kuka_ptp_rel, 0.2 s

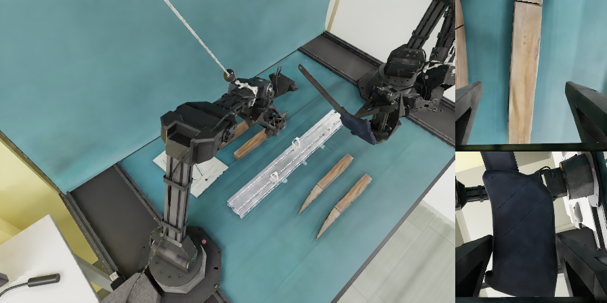R joints 36 0 51 67 -69 70, -66 -73 206, 39 92 -4, -25 6 -96, 47. L joints 21 20 7 -2 54 15, 156 40 67, 2 -15 -99, -99 -12 -1, 64. Camera -211 496 792, 42 -37 -83, -66 -75 0

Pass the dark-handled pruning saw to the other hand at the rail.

R: GRIP(3.4)
L: PTP_REL {A1 -0.19, A2 -3.91, A3 3.54, A4 -0.15, A5 -5.45, A6 -6.27}
L: GRIP(65.6)
